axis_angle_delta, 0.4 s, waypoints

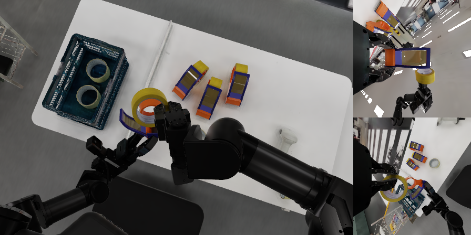R 413 -5 420, 43 28 -86, -47 88 5, 14. L 367 28 209, 68 -56 47, -70 -32 64, 60. Camera 235 -78 1293, 18 4 -98, 30 -96 1

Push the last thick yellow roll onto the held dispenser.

right position: -0.5 -0.5 -2.5; rotation: -0.11 0.95 0.28 3.5; gripper: 0.0
left position: 0.1 0.1 0.1; gripper: 1.9
